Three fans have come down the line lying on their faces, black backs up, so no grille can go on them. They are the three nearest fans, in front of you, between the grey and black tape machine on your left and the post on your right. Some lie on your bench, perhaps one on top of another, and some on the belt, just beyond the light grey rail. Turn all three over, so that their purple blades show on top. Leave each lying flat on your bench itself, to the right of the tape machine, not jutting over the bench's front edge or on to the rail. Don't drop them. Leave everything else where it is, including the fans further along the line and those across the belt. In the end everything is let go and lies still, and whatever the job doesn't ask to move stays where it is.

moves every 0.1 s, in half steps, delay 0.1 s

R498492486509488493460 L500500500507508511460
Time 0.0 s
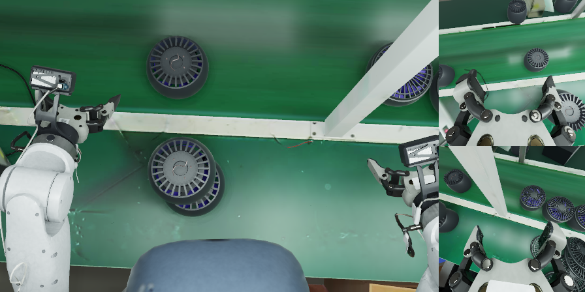C581 R581766292479556580597500525121e571756169 L437763319513556582599500484121e425759194

R497484472519476488460 L500500500515518525460
R502488462519474486460 L500504498515522531460
R502490462519476486460 L500504498515520531460
R502492466519476486467e521464453 L500504498515520529469
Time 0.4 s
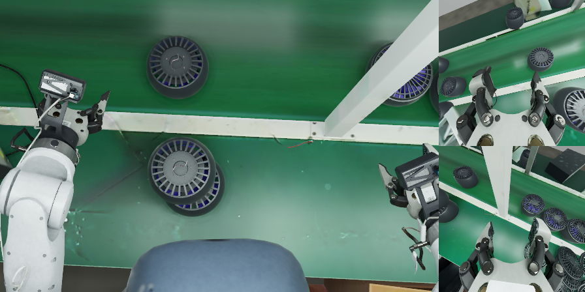C581 R580762287470547583590487541070e571753164 L437762319514549586595518473069e420758191

R503492470519476488482e530464459 L500506496513522529484
R479502472518472484495 L505510487515520531500
R457502478518474484500 L510514479515520531500
R438502489517478490500e503478474 L519518468511520527500
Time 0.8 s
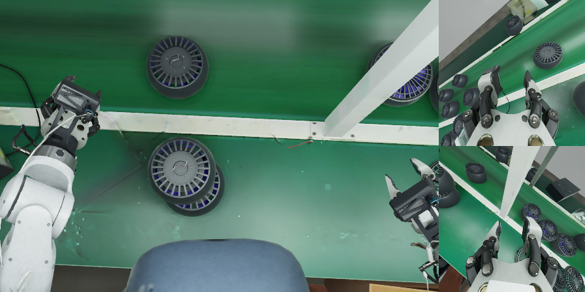C581 R577761282459539582579470554046e573748157 L438762318517542589583542464046e412754186

R426508490515478490500e517472472 L518514466511518523500
R431510491513480493500 L519512468510514519500
R431510495511482493500 L517514468510512517500
R428510500511482493500e545474491 L521514468510514517500
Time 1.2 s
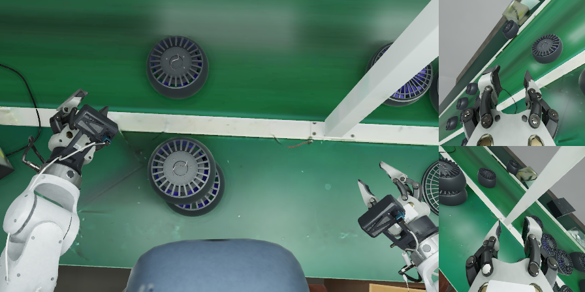C581 R564762280450533580568457560046e575744154 L441764312521537590571558460046e406750179

R422508500511480493500e562468495 L520516466508514517500
R445512494505484493500 L514512476505508511500
R446510500508486495500 L514510476505508511500
R436512505509486493500e534496516 L517510470508510515500
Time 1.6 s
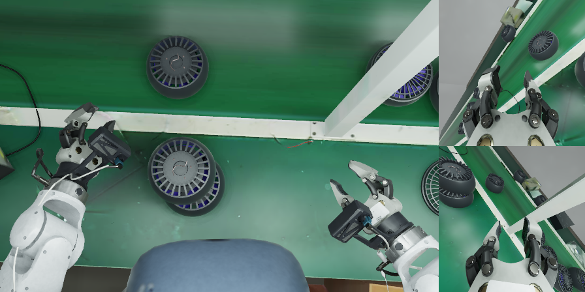C581 R552763281443529577559449563046e582741153 L444767307524534591561567458046e402746175

R424512506511484495500e535502522 L520514466508512517500
R446510502508488495500 L516512476505510510500
R448510506508488495500 L516510476505510510500
R437512511511486493500 L515512470508510515500
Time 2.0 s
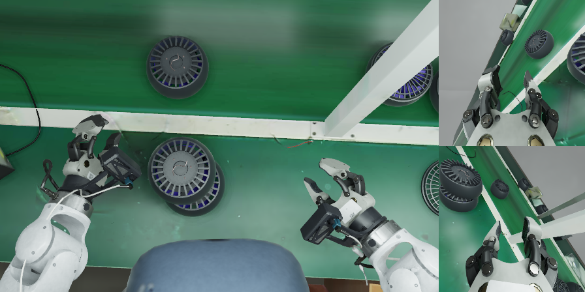C581 R540765282438527574551442564046e587742157 L448768302528531591552575459046e399742171

R425512512511482493500 L520516466508512517500
R449508508508488497500 L516510476503508510500
R451508511508488497500 L514510476505508510500
R439514515511486493500 L517508472510512515500
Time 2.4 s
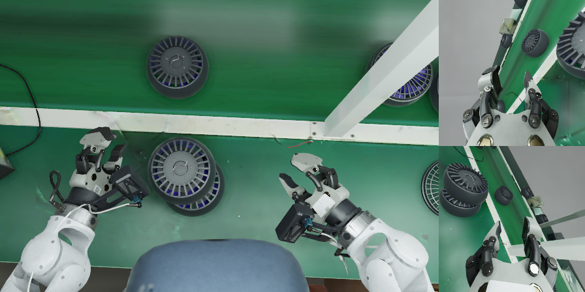C581 R528768284432525569542436564046e588746163 L450770297530529591542581460046e396739169

R430512518513484493500 L520518466508514517500
R451508511508488495500 L512514477503508512500
R451510515510486495500 L512514477503508512500
R444516518513484493500 L513510474510512515500
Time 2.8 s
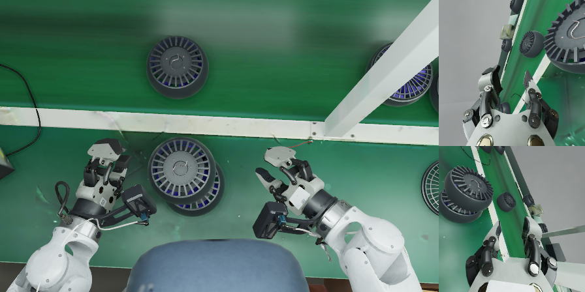C581 R516771287427523564532429562046e588751172 L454772291534527590529588462046e393735167

R446514518511484493500 L515512472508512515500
R457510515510488495500 L512514479505508513500
R467508514510490495500 L510508483505508511500
R471508513508490495500 L506508485503508510500
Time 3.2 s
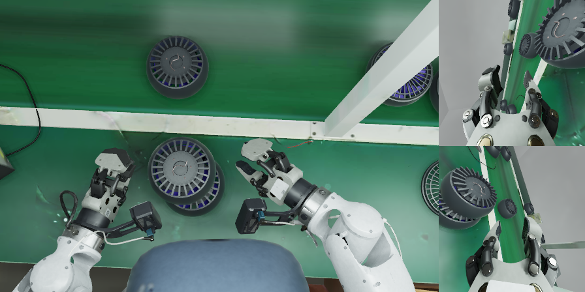C581 R508773290423523559523423560046e588754180 L456773287538526589519592466046e391733167

R475506513506492497500 L505506489505508510500
R481506510506492497500 L505506491505506508500
R485504508504494498500e505504524 L503506492503504506500
R489504507504496498500 L503504492501504506500
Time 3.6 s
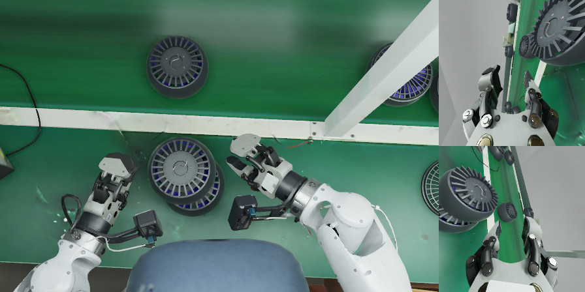C581 R503775292420522555517420557046e588756185 L457774285540525588511594468046e390732167

R490504505504496498500 L503504494500504504500
R490504505504496498500 L504502496502504504500
R490502505504496498500 L504502496
R489504505 L503504494502502504500
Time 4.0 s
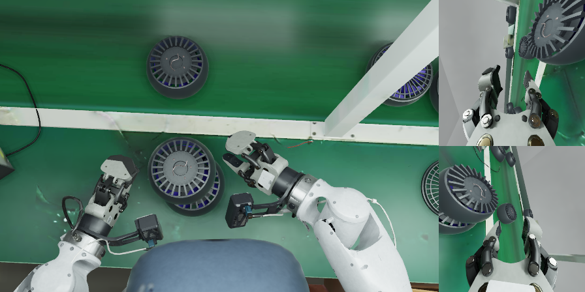C581 R501775293419522554515418556046e588756188 L458774284541525588509595469046e389731167

R492502503 L502504496
R496500500 L500504496
hold
hold
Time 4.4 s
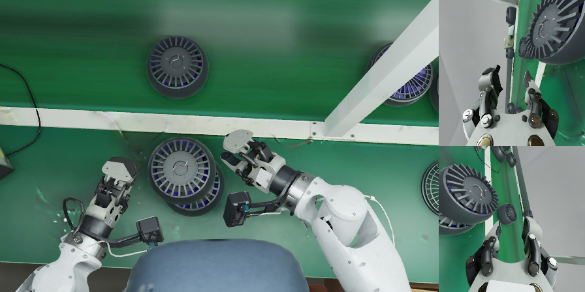C581 R500776294419522554514418556046e588757189 L458775284542525587507595470046e388730168

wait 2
Le478490520
Le458482543
Le453478553
Le454476557
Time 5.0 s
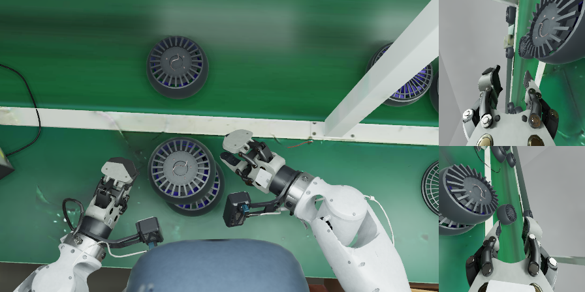C581 R500776294419522554514418556046e588757189 L458775284542524588507595470046e383728173

Le453472565
L496504500e451468572
L494504501e454466577
L490506499e457462581
